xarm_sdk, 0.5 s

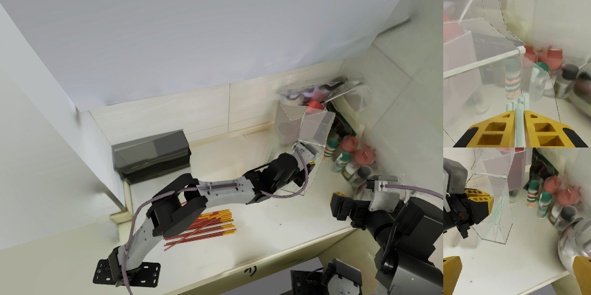R 175 -325 280, 84 0 -54, -1 -100 -1, 94. L 349 -254 172, 61 -76 -22, -77 -64 5, 5. Camera -98 12 875, 56 3 -83, 6 -100 0
right.set_servo_cartesian([175.5, -324.9, 279.8, -178.9, -57.3, -1.3])
right.set_gripper_position(850)
left.set_servo_cartesian([348.9, -254.1, 172.3, 168.4, -77.0, -39.1])
left.set_gripper_position(49)

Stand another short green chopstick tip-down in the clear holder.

right.set_servo_cartesian([175.4, -324.7, 279.7, -178.9, -57.2, -1.3])
left.set_servo_cartesian([345.0, -248.6, 180.2, 167.9, -77.4, -38.6])
left.set_gripper_position(144)
